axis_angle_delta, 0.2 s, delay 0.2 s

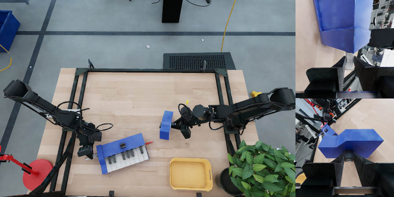R -24 -125 93, -9 83 -55, 84 -23 -48, 22. L -180 308 50, -73 -24 -63, -60 -20 77, 20. Camera -293 -2 1013, 42 2 -91, 1 -100 -2

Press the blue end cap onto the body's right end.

right position: -1.5 1.0 -0.6; rotation: 0.20 -0.66 0.72 11.9; gripper: 1.1
left position: 0.0 0.0 0.0; rotation: -0.53 -0.37 -0.76 0.1; gripper: 0.7
